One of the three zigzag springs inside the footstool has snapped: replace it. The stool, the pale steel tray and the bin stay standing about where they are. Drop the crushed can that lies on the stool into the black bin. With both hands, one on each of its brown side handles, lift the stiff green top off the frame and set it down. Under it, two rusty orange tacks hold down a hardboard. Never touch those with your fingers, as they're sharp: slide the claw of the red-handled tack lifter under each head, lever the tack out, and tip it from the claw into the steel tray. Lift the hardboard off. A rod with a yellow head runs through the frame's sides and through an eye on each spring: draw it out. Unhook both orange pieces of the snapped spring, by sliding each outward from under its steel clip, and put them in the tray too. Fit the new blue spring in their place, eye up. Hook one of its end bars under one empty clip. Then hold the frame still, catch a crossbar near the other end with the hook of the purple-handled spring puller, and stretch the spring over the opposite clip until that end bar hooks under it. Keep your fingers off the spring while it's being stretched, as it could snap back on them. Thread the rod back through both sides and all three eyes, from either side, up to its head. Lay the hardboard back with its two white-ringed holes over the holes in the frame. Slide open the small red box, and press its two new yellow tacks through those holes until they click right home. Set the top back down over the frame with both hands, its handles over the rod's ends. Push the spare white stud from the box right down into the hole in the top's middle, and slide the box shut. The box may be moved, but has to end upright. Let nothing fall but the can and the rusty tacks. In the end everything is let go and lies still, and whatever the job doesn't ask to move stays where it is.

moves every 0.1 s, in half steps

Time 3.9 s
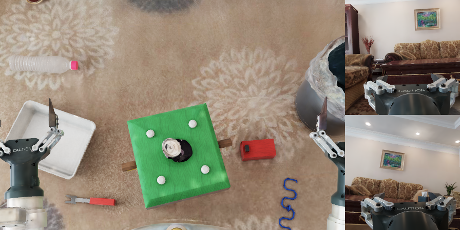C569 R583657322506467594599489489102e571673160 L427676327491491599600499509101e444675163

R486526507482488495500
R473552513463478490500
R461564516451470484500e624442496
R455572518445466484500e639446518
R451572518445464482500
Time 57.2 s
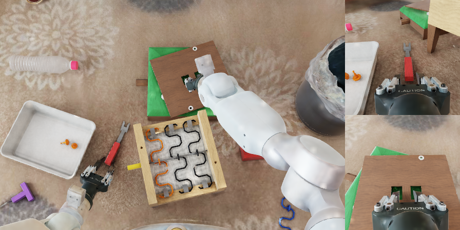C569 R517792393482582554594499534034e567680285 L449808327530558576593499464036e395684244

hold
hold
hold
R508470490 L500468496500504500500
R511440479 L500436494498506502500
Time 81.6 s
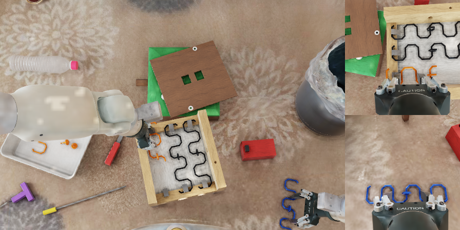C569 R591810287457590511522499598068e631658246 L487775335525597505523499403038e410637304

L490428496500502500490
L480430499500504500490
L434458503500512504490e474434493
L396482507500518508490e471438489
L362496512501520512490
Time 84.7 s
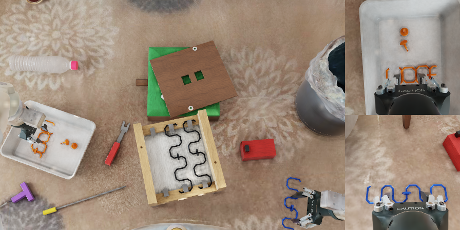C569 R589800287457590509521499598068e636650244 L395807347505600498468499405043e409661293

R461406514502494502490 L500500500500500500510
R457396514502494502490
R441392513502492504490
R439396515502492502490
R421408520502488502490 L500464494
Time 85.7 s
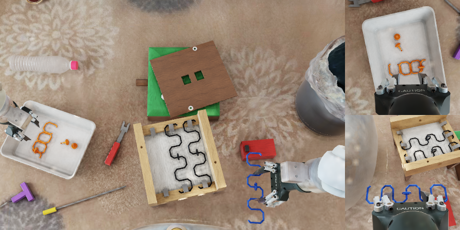C569 R552762297456590504503497600068e638641244 L393788343503600501450502414045e395635293

R385476527502486502490 L493486440506568502500e461462472
R387476529502486502490 L495490440510578498500
R385480529502484502490 L493492434508580498500
R389486531504486500490e447558562 L487492431508580502500
R389496531504488500490e439560563 L487492435510580502500
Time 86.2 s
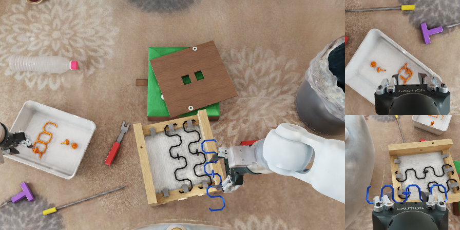C569 R523758305456590501490494599068e627654261 L390785328505600508404507472045e387627288

R389506527500488502490 L489492434508580500500e473476471
R391516529500488502490 L485494435508580502500e475480471
R397524533502490500490 L485496437510580500500
R407532526502490498490 L487520431510582500500
R417532524500492498490 L481542425510580502500
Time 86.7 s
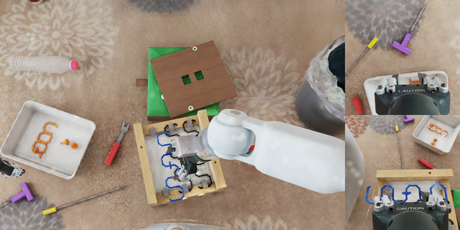C569 R495762311455589497479493598068e608666277 L387787312511599513412504548045e384624284

R451542518 L480560421506572502500
R478552511500498500490 L479568431506566502500
R498558504 L480554451506548504500
R502552498 L482538465504532504500e508538498
R502530498 L491518486502516502500e500518496
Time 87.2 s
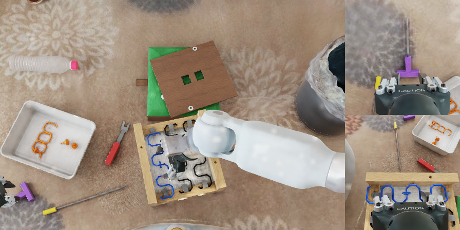C569 R491773313455589496478493597068e600671280 L383799297515598511443500582045e387636286

R502512498 L498504498
L498500504
L498500502
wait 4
R500508498
R498512500
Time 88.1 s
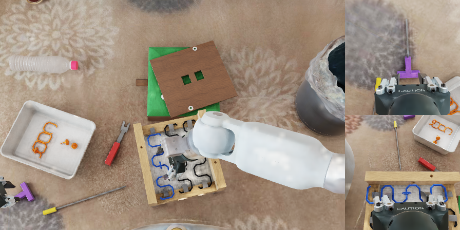C569 R491774313455589496478493597068e599671279 L383800297515598511443499582045e387636286

R500512500
R500512500
R500514500
R500512498
R500510500
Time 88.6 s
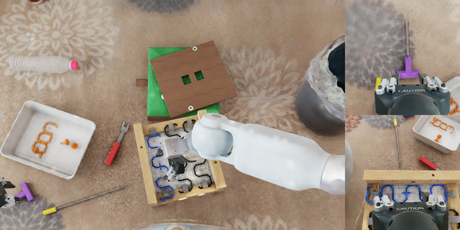C569 R490777313455589496478493597068e598673279 L383800297515598511443499582045e387636286

R500510500
R502510500
R502510500
R502508500
R500508500
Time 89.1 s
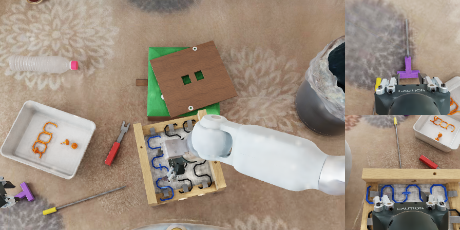C569 R490779313455589496478493597068e597673279 L383800297515598511443499582045e387636286

R500500500
R500500500
hold
R502498500
R502496500
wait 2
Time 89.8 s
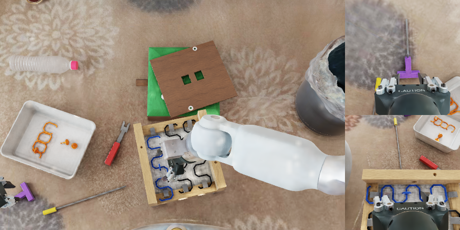C569 R490779313455589496478493597068e597673279 L383800297515598511443499582045e388637286

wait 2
R502500506 L498522500
R503500512 L496546500
R501500516 L498550500
R495500516 L498542504
R494498510 L500524504500502500460
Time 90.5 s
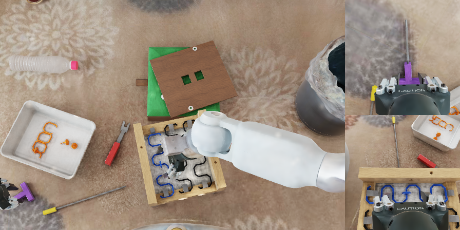C569 R490779315455589496478493597068e596673280 L382809297515598511443499582038e390646285

R496498504 L502508502500502500460
L502500502500500500467
L504500502500500498484
L504500500500500498484
L502500500500500500484
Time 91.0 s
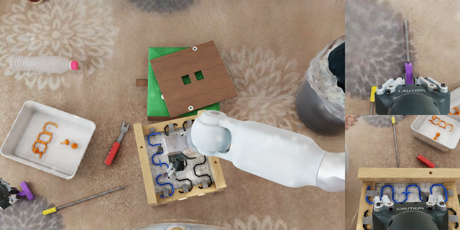C569 R490779315455589496478493597068e596673280 L382809297516598512444499583016e390646285

hold
hold
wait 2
R500506502496500498490 L502464500
R500510504492500498490 L502428502
R500508506494502498515 L519404513500490500490
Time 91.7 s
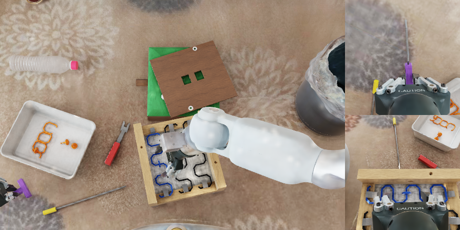C569 R489779315455589493478497597068e594673281 L382802298516598512444499583016e388639286

R504504504498502498515 L541396516500482498490
R502500504500500500513 L576408535502474496490
R502502500500500500505 L590422542500466498490
L606430547502464496490e485440483
L607432553504464496490e485452479
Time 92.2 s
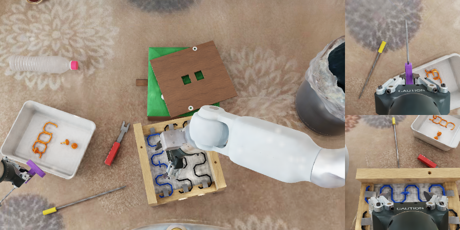C569 R490780316455589492478497598083e595673281 L401779310511598517422498562016e383616284

R504478498 L606434551502464496490
R504452498 L607434555502464498490
R513444483500500502460 L609444557502466498490
R524452465500500502460 L613450557502468496490
R551466432498498502465 L613460561502468498490e523510529
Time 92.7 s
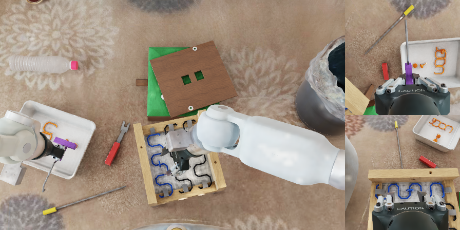C569 R495770312455589493479498598049e602669279 L427764325505598521405498531016e386611286

R562470411498498504483 L613468561502470498490e532520539
R562490413496498502493 L617480561504472498490
R549504424 L613488563504472500490
R526512455498498504500 L613496565502472498490
R515518473 L611498571502472498490
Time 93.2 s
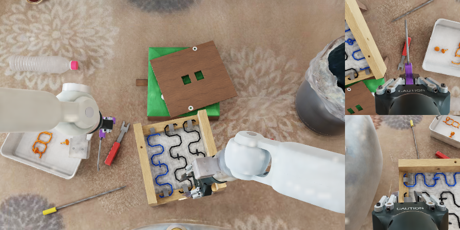C569 R506769296453588490478499598037e616665268 L456760340500597523400499503016e400618300

R506512490 L607500571504472500490e572552547
R506508496 L609498571504472500490e574556541
R502504498 L599508562502472500490
R502504498 L587512560504476500490
R502502498 L550534540502484500490
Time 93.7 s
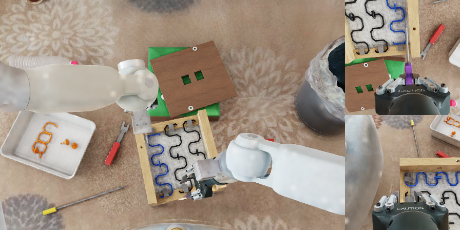C569 R507770295453588490478499598037e616665268 L481762355495597524402500481016e419629310

L523552525502492500490
L502556510
L498550504
L494528504e504528494
Re500492508 L494510504e498516496
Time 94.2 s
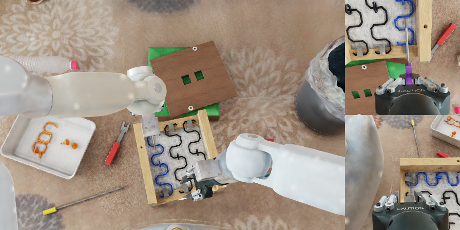C569 R507770295453588490478499597037e616665268 L483773357494597524402499479016e425638310

Re500492508 L498500504
L494500504
L496500502
L496500502
L496500502
hold
